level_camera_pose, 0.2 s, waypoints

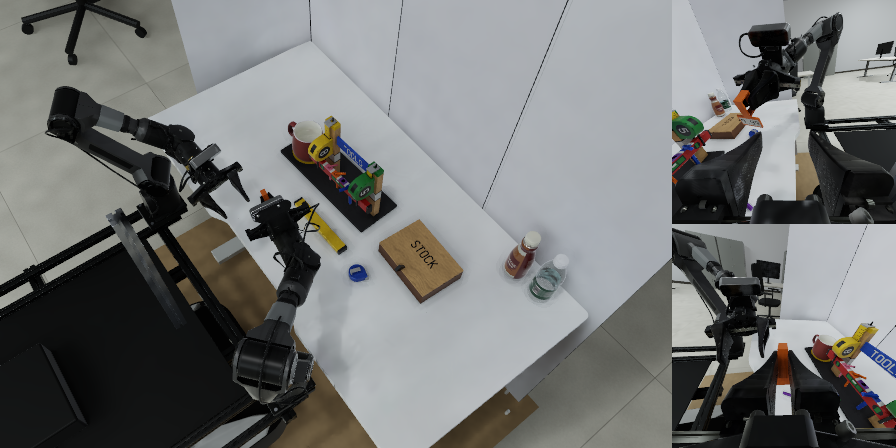R -148 1065 716, -41 21 89, 89 -14 44, 11. L -230 1103 730, 66 14 -74, -75 12 -65, 57. Camera 1291, 0 85 52, 100 0 0
R463766429459521589589486544011 L443776433566514426425512435057

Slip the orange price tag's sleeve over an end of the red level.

R457767427449521584583487554000 L443776433566514426425512435058
